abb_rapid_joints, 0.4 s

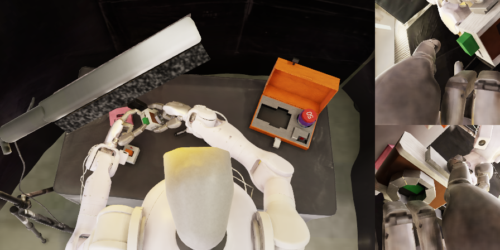R joints 53 -11 20 67 -93 5 6, 440 183 129, -31 77 -56, -92 -40 -4, 78, tips -49 -60 200, -48 -154 197, -18 -80 97, 2 -80 89, 20 -86 80. L joints -15 -32 97 107 -80 10 10, 415 222 199, 38 -92 -8, 92 38 -8, 43, tips -44 76 198, -40 130 199, -16 78 99, 5 79 94, 23 83 83. Camera 9 25 1272, 34 2 -94, 3 -100 -1
T_ROB_R: MoveAbsJ [53.4,-11.1,19.6,66.7,-93.1,5.1,6.4], vmax, fine, tool0;
T_ROB_R: g_MoveTo 78.2;
T_ROB_R: Set_thumb [-49.2,-59.8,200.1];
T_ROB_R: Set_index [-48.2,-154.1,196.9];
T_ROB_R: Set_middle [-17.7,-79.6,96.9];
T_ROB_R: Set_ring [1.6,-80.1,88.8];
T_ROB_R: Set_little [20.3,-86.0,79.8];
T_ROB_L: MoveAbsJ [-15.0,-31.8,97.3,106.6,-80.1,9.8,9.9], vmax, fine, tool0;
T_ROB_L: g_MoveTo 43.4;
T_ROB_L: Set_thumb [-43.7,76.3,197.9];
T_ROB_L: Set_index [-40.3,129.7,198.6];
T_ROB_L: Set_middle [-16.4,77.9,99.0];
T_ROB_L: Set_ring [4.7,79.3,94.1];
T_ROB_L: Set_little [22.5,83.5,83.2];

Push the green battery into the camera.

T_ROB_R: MoveAbsJ [65.1,-3.9,10.5,51.1,-110.3,-0.9,16.5], vmax, fine, tool0;
T_ROB_R: g_MoveTo 65.7;
T_ROB_R: Set_thumb [-49.3,-59.7,200.1];
T_ROB_R: Set_index [-48.1,-153.7,197.0];
T_ROB_L: MoveAbsJ [-15.1,-31.8,97.3,106.6,-80.1,9.8,9.9], vmax, fine, tool0;
T_ROB_L: g_MoveTo 45.7;
T_ROB_L: Set_thumb [-43.2,77.2,197.7];
T_ROB_L: Set_index [-40.1,129.2,198.5];
T_ROB_L: Set_middle [-16.3,77.8,99.1];
T_ROB_L: Set_ring [4.6,79.4,94.0];
